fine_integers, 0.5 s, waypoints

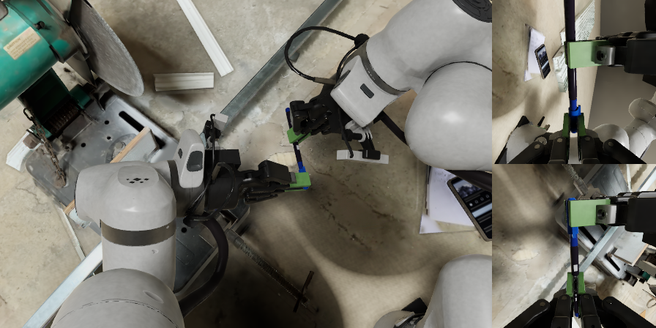R 414 -202 287, 18 47 -87, 33 80 50, 7. L 343 -161 282, -38 -89 -27, -9 -25 96, 12. Camera 184 43 1000, 30 -19 -93, -53 -85 0
41386,-20227,28657,5731,28958,7779,740,34252,-16069,28227,18139,-3606,-2940,1174

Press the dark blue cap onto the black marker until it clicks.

39462,-19539,28812,5768,28929,7810,0,35852,-16660,28181,18158,-3744,-2922,0
